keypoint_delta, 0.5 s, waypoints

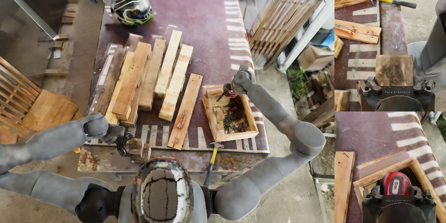R 386 1094 650, 12 93 35, 96 -1 -29, 68. L -164 1096 313, 41 91 -3, -9 0 -100, 84. Camera 1282, 1 90 43, 100 -1 0

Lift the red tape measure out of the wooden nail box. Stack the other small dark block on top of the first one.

R489492490513499496482501507 L532503503498499511502499478
